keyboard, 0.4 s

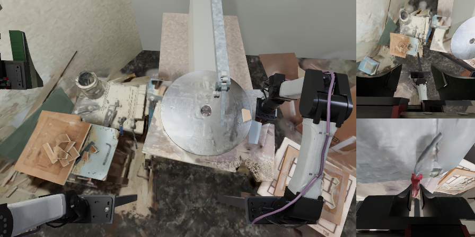R 386 938 294, 0 100 -2, 98 -1 -20, 21. L -334 402 217, 1 87 49, 100 1 -2, 87. Camera 1135, 1 95 31, 100 -1 0

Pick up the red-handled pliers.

R> d18 r106 s7 i8 l1 x21
